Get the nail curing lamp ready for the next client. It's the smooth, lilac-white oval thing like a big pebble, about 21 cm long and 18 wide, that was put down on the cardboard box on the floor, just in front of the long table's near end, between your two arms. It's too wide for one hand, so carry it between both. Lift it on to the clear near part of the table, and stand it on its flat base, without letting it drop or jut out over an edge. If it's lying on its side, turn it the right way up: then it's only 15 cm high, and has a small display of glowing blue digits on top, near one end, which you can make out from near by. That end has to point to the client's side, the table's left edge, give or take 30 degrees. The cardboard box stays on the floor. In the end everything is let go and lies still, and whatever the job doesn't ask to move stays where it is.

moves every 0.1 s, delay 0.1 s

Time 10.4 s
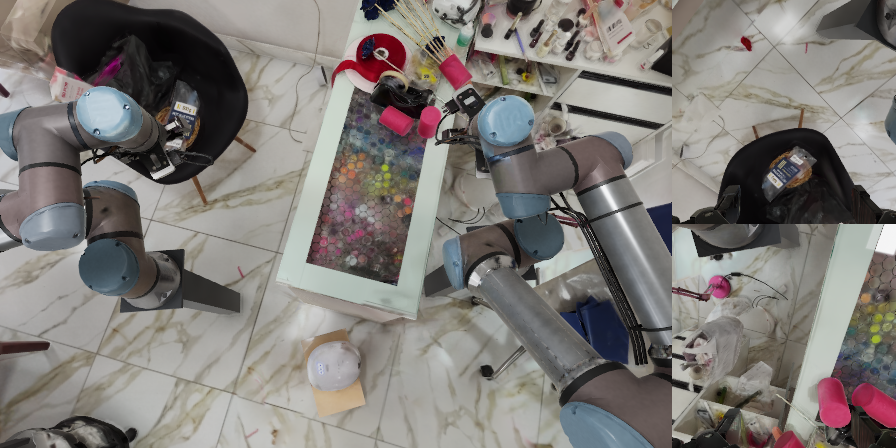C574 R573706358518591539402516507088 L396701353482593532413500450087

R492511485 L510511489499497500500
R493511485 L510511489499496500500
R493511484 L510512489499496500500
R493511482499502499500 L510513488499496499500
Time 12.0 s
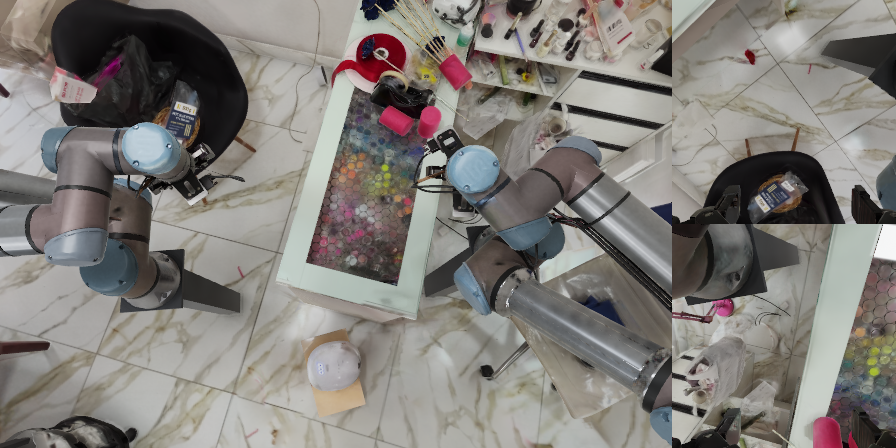C574 R567717341523590536403520512088 L406713341480594527421501439087

R494512479499502499500 L511514484500496500500
R494512479 L511514484499496499500
R496510483 L508511488499497499500
R496510483500502499500 L508511488499497499500
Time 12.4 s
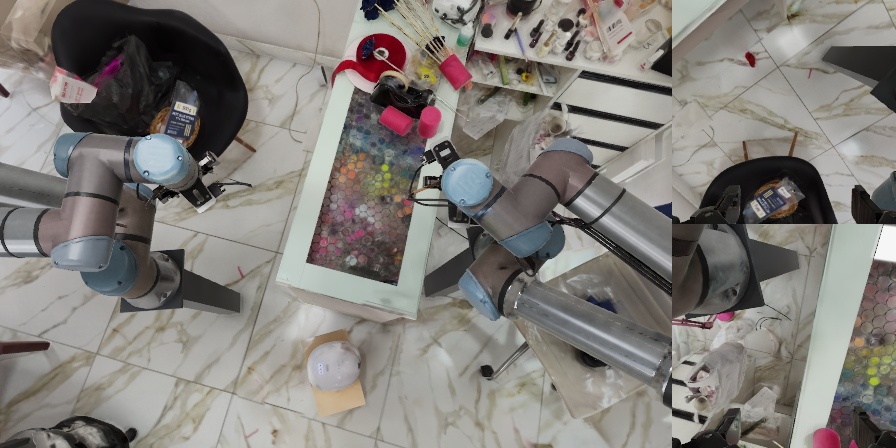C574 R565720336524590535403520513088 L409716337480594526423501437087

R497510482 L508512487499497499500
R497510481500503499500 L509513486500496499500
R497511479 L509514485500496499500
R497511479 L509514484500496499500
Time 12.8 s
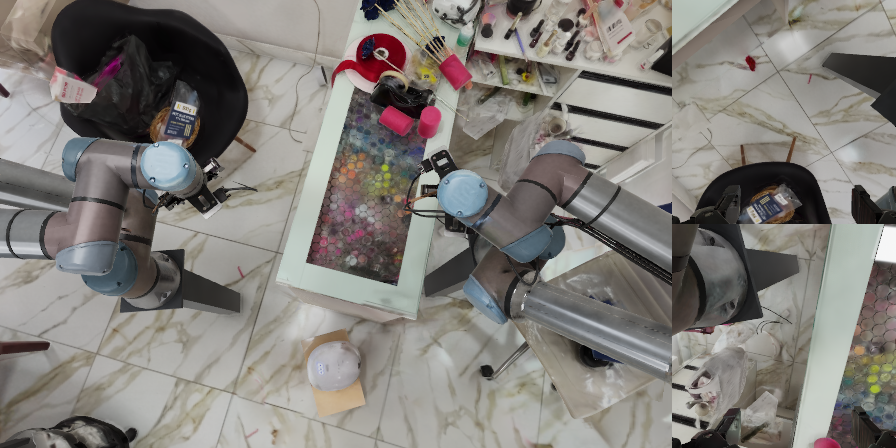C574 R564722331525590535403521515088 L411719334480595525424502435087

R497512478499502499500 L509514484499496499500
R496512478 L510514484499496499500
R496512478499502499500 L510514484499496499500
R497509482 L508511487499497499500
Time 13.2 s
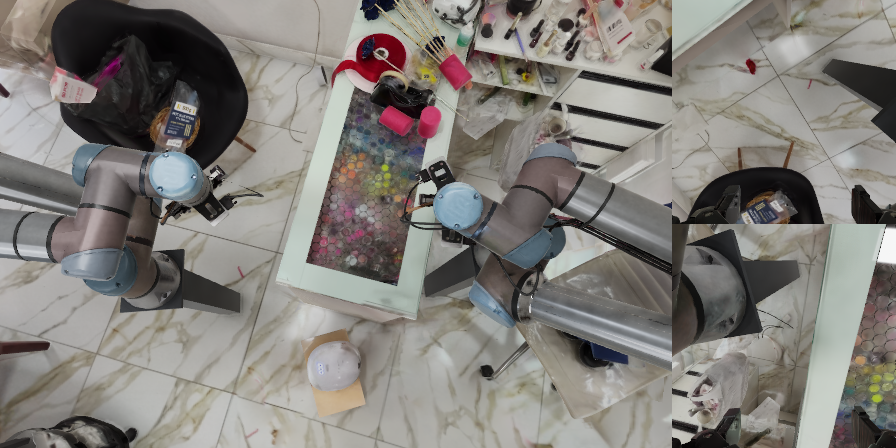C574 R564724326526590534404521517088 L413722330480595524427502432087

R498509482500502500500 L507512487500497499500
R498509482 L507512487500497499500
R498510480500502500500 L508513486500497499500
R498511479 L508514484499497499500
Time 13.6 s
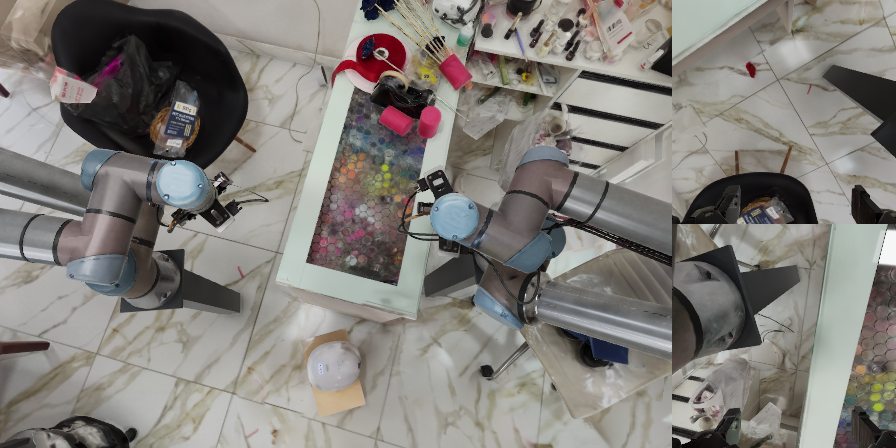C574 R563726322526590534404521518088 L415725327480595523429502430087

R498511478500503500500 L508514484499496499500
R498511477 L508514483499496499500
R499511477 L508514483499496499500
R499512477500503500500 L509515483500496499500
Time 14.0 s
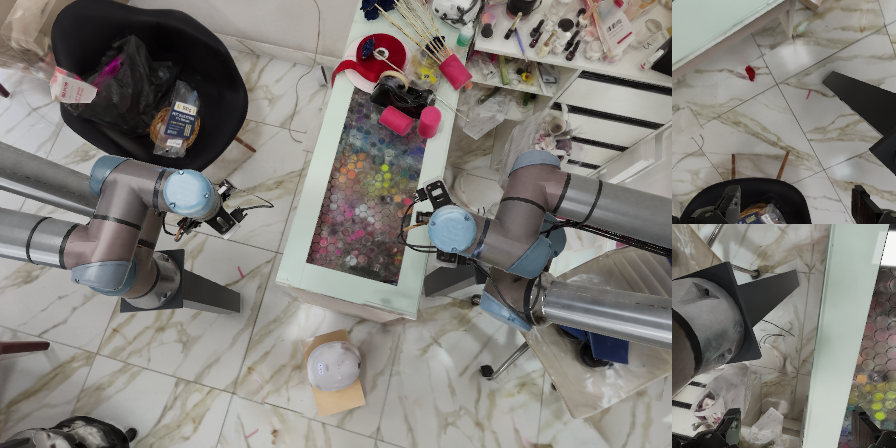C574 R562729317527590533404521520088 L417729323481596522431503428087

R499509482 L507512487500497499500
R499509482 L507512487
R499509482 L506512487500497499500
R500510480500502500500 L507513485499497498500
